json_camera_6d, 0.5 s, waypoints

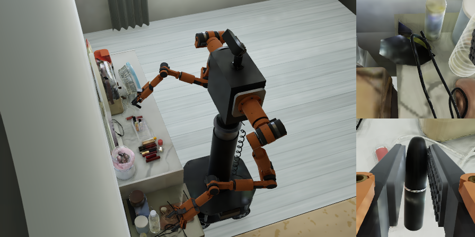R -300 -111 2371, -65 53 55, -6 -75 66, 16. L -43 568 1858, -69 63 36, -30 -70 65, 72. Base. Camera 1839, 0 -66 -76
{"right": {"position": [-0.300, -0.111, 2.371], "rotation": [-0.761, -0.397, -0.513, -0.056, -0.748, 0.661], "gripper": 0.016}, "left": {"position": [-0.043, 0.568, 1.858], "rotation": [-0.659, -0.340, -0.671, -0.300, -0.699, 0.649], "gripper": 0.072}, "base": [0.000, 0.000, 0.000]}

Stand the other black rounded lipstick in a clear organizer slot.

{"right": {"position": [-0.253, -0.092, 2.330], "rotation": [-0.312, -0.598, -0.739, -0.107, -0.750, 0.652], "gripper": 0.001}, "left": {"position": [-0.043, 0.568, 1.858], "rotation": [-0.659, -0.340, -0.671, -0.300, -0.699, 0.649], "gripper": 0.072}, "base": [0.000, 0.000, 0.000]}
